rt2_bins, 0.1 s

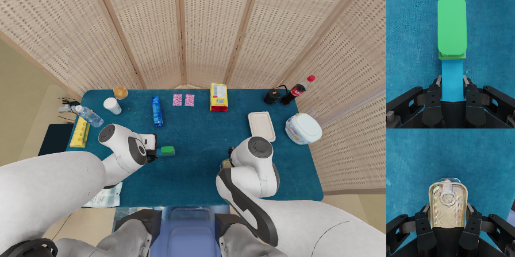R 335 -214 106, 0 0 -100, -98 -22 0, 52. L 388 175 67, 3 -28 -96, -100 -10 0, 29. Camera 218 -21 853, 37 1 -93, 4 -100 1

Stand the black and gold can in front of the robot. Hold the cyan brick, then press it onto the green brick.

0 131 139 128 128 128 126 219 128 128 128 128 127 128 255
